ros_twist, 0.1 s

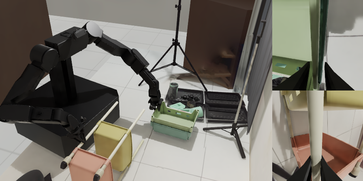R 436 -304 296, 52 10 -85, 84 10 53, 14. L 566 370 127, 16 7 -98, -98 -14 -17, 29. Base. Camera 1262 -1081 1403, -43 70 -56, 85 52 0

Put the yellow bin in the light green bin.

right_twist: {linear: {x: 0.000, y: 0.000, z: 0.000}, angular: {x: 0.00, y: 0.00, z: 0.00}}
right_gripper: {position: 0.000}
left_twist: {linear: {x: -0.068, y: -0.013, z: 0.187}, angular: {x: -0.27, y: 0.21, z: 0.32}}
left_gripper: {position: 0.044}
cmd_vel: {linear: {x: 0.000, y: 0.000}, angular: {z: 0.00}}
